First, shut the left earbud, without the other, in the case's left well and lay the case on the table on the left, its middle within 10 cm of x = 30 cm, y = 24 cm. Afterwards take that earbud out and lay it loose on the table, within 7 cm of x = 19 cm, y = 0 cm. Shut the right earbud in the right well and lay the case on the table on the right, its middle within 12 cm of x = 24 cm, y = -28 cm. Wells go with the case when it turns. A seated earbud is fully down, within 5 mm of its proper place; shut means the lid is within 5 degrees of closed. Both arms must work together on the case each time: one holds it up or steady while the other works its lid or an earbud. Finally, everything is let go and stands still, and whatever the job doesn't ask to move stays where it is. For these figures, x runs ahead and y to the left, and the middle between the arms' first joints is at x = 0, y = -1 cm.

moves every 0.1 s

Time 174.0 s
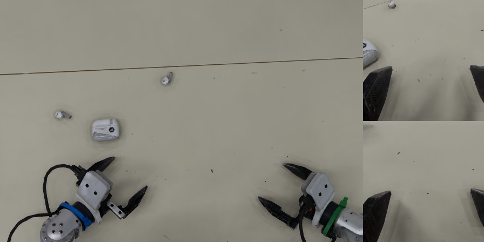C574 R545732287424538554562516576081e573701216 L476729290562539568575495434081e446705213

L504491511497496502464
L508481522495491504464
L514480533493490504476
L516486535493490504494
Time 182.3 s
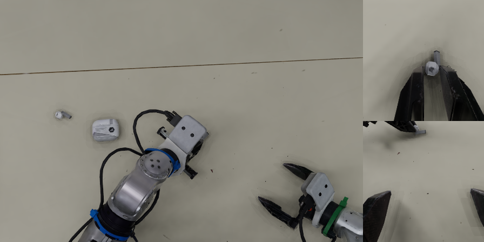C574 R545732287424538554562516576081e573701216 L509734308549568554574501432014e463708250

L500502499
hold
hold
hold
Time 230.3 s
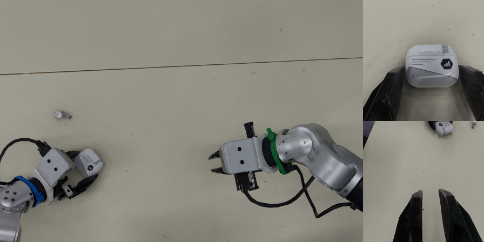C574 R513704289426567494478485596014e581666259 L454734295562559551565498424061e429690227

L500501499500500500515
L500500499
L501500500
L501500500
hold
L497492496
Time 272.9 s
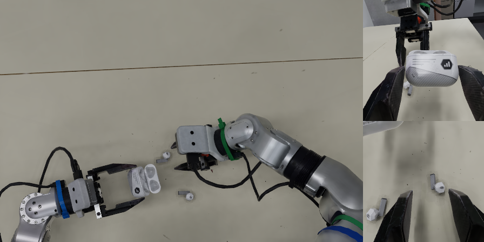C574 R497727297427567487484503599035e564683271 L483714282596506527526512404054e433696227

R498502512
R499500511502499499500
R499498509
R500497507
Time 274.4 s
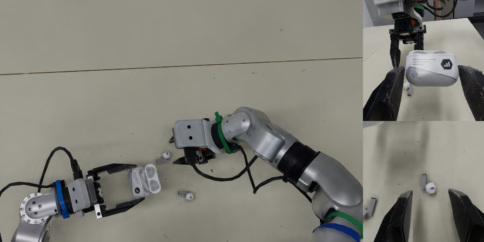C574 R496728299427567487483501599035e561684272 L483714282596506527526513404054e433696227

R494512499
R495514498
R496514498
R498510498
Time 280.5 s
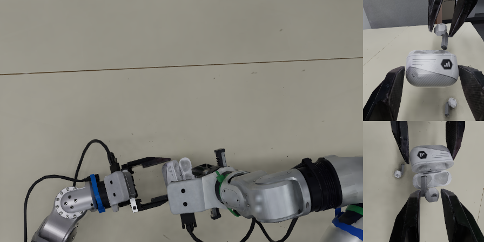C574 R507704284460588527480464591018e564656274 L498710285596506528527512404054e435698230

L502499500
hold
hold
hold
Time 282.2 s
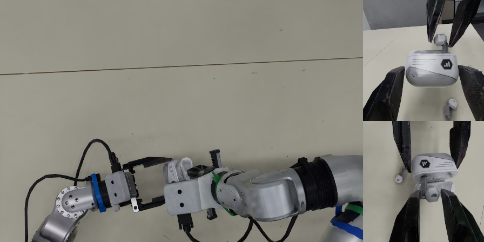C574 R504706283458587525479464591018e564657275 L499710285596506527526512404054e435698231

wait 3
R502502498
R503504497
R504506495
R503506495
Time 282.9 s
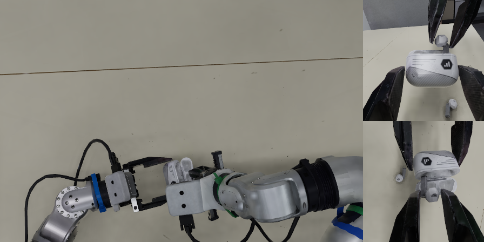C574 R505707283458587526480463591018e564657274 L499710285596506527526512404054e435698231

R502504496
R501503497
R501502498
R501502498
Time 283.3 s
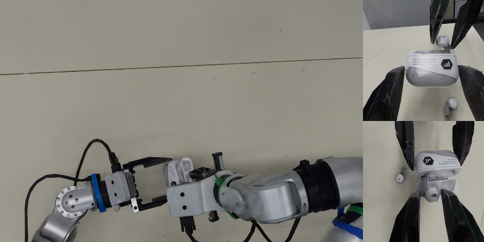C574 R505707283458587526480463591018e564657274 L499710285596506527526512404054e435698231

R501502498
R501502498
R501502498
R501501499
hold
R499501499
R498502499
R496502499
R495502499
R494502500
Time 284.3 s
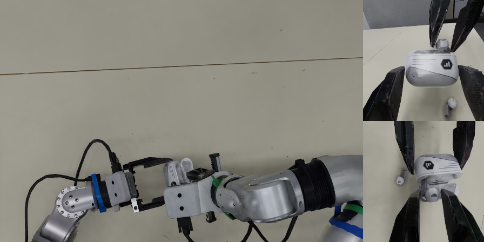C574 R504708283458587526480463591018e563658275 L499710285596507527526512404054e435698231

R493502500
R494501500
R497500500
hold
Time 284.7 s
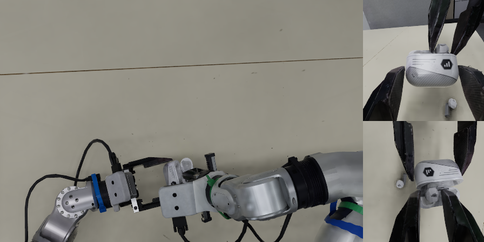C574 R503709283458587526480463591018e561658276 L499710285596506527526512404054e435698231

hold
hold
R499499500501499500514
R499499500501500500510
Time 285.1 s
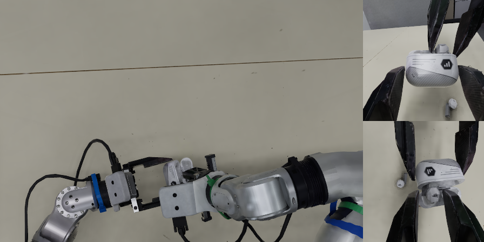C574 R503709282459587525479464591024e561658276 L499710285596506527526513404054e435698231

R499498500501500501506
R498498501
R499498501
R499498501
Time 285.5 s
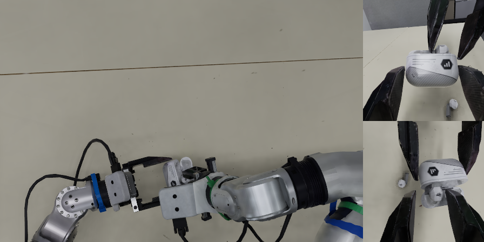C574 R503709282458587525479464591028e561658276 L499710285596506527527513404054e435698231

R501498501
R503497501
R507495502
R510493504
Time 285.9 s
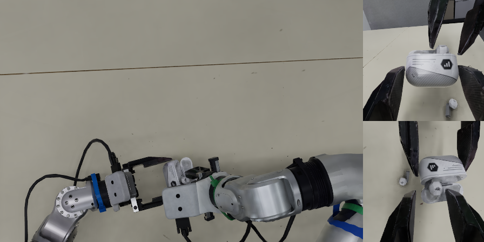C574 R504708282458588524480465591028e564658275 L499710285596506527526513404054e435699231

R511490504497498503500 L500498499500501496490
R509487503494495506500 L501495499500502492490
R508489506492494508500 L500494499500502489490
R507492508492493509500 L500495499499501490490
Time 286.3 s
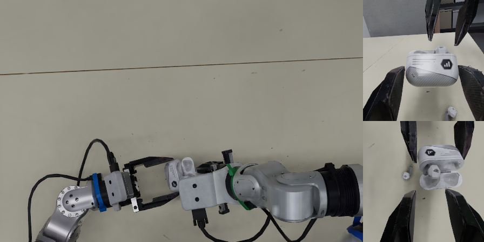C574 R508705283452587514478473594028e572657269 L499708285597497525526510404054e437700231

R507497511491494509500 L500495499499501490490
R508500512492495508500 L500495499500501490490
R505501509495496505500 L499498499500501493490
R503502508494497505500 L499497499500501493490
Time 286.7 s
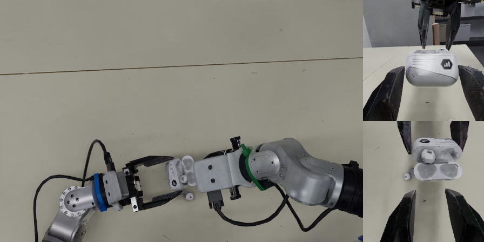C574 R510704285444583502476481595028e577660264 L500706285596486525526508404054e440703231

R501504507492497507500 L500496499499502492490
R498503505490498508500 L501495499499502490490
R495501501490498509500 L500495498500502490490
R493497498489498509500 L500495498500501490490
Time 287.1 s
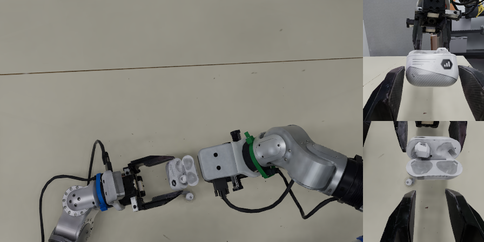C574 R510706287437578492475490596028e577662265 L500704284594475523525504403054e442705231

R493495497488498509500 L500495498500501489490
R494495498492498506500 L500497499499501493490
R497496500497499504500 L500500499499501497490
R499498500 L501502499
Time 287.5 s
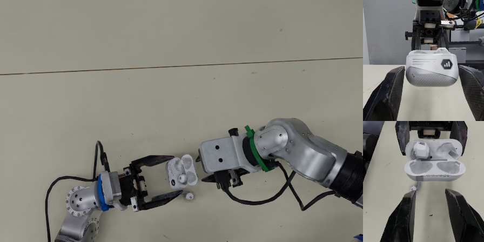C574 R508705286433573484473496596028e576664265 L500702284592467522525502403054e445706231

R499498499 L501502499
L501502499
L501502499
L501502499
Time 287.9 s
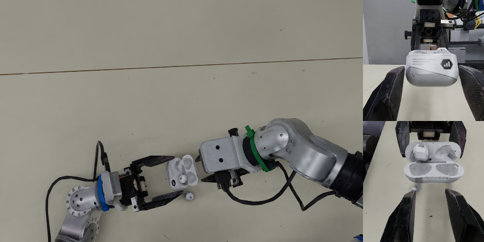C574 R508705286433572485474496596028e577664265 L500702284592467522524502403054e445706231

hold
hold
hold
hold
R497495500500501500486
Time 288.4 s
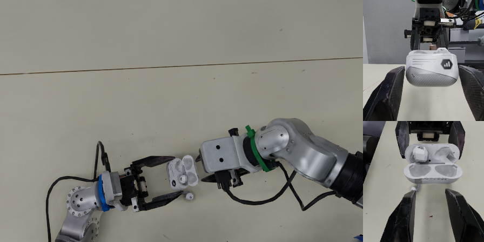C574 R508704286433572484474496596025e577664265 L500703284592467522524502403054e445706231

R495491501500501500486
R494488500500500499491
R494488499
R494488498
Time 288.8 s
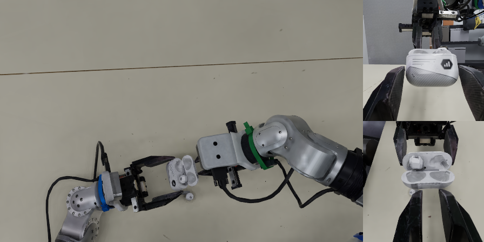C574 R507701287433573486476497597014e576662266 L500702284592467522524502403054e445706231

R492487497
R490488496
R489490495
R490494496
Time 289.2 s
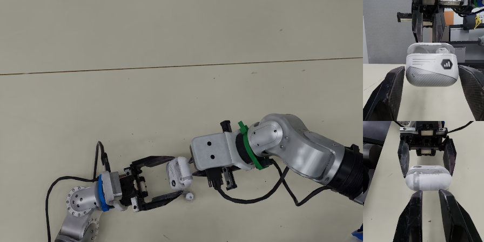C574 R504697286433573485474497597014e574660267 L500703284592468522524502403054e444706231

R491495497
R493497498
R496498499
hold
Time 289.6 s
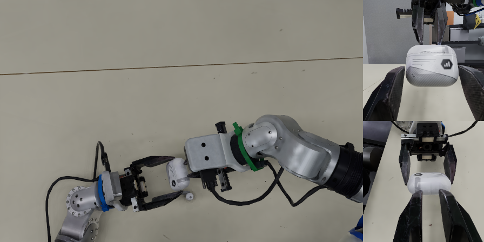C574 R503697285433573485475497597014e573660268 L500703284592468522524502403054e444706231

hold
hold
hold
hold
hold
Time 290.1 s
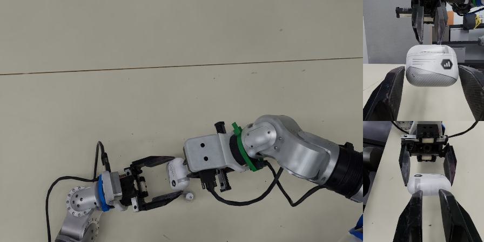C574 R502696285433573485474497597014e573660268 L500703284592468522524502403054e444706231

hold
R506500501501501499540 L502503500499500506490
R512501502502501498540 L503506501498500513490
R513505503503501498540 L505509501498500518490
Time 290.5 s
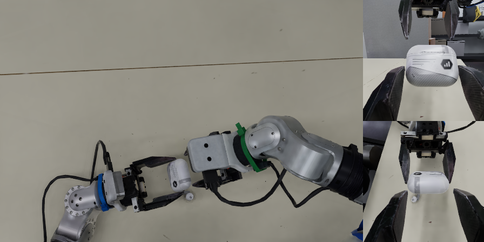C574 R504696285433573486475496597051e574659267 L501704284595477522523503403054e442704232

R511510502503501497531 L506509501497500518490
R510513502503501497519 L506509501497500518490
R510514502502502496508 L506509502497500518490
R510514502502502497500 L505508502497500518490
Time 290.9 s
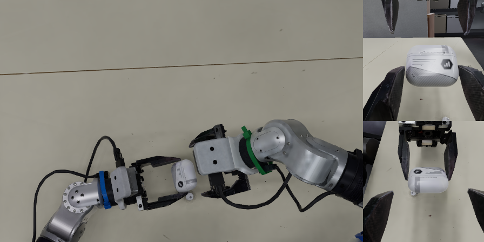C574 R507699285435575489476494597076e576660266 L503707284598499521521504402054e437700233

R510515502502502496500 L505509502497500518490
R510515502502502496500 L505509502497499519490
R510514502502502496500 L505509502497499519490
R511514502502502496500 L505509502497499519490
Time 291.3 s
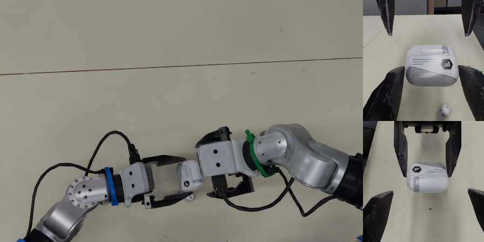C574 R510703286438578492478493597076e577661265 L505710285596521521520505402054e434695237

R511513502502502497500 L504510502497499519490
R503513501501502498500 L502507502498499512490
R497512500 L499505501498499506490
R493511499 L498501502
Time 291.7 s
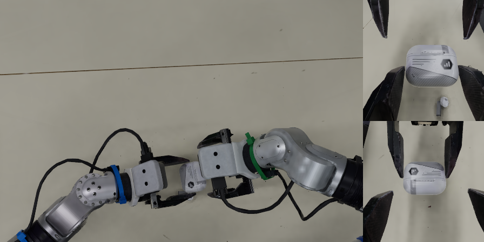C574 R510707286439579494479491597076e577662265 L506712284592534519519505402054e433692240

R497508499 L498499503
R497507498 L498498503
R497507498 L498498503
R495508498 L498498503
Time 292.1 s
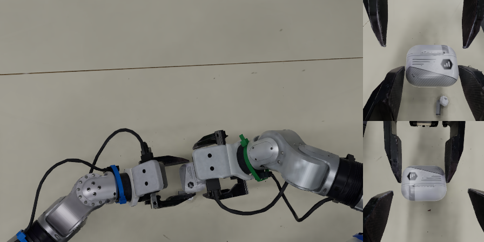C574 R508708286439579495480491597076e576663266 L506713284592535519519505402054e433692240

R495509498 L499498503
R496508498 L499499502
R499506499
R501504500
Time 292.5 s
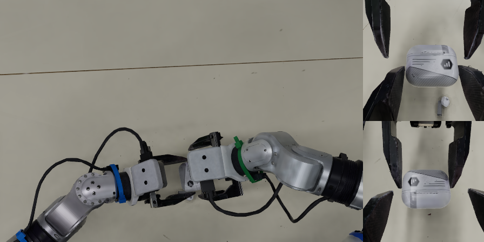C574 R506710286439579495479491597076e574664267 L505712285592534520519505402054e433692240

R502503499
R502503499
R502503499
R502503500
R501502500
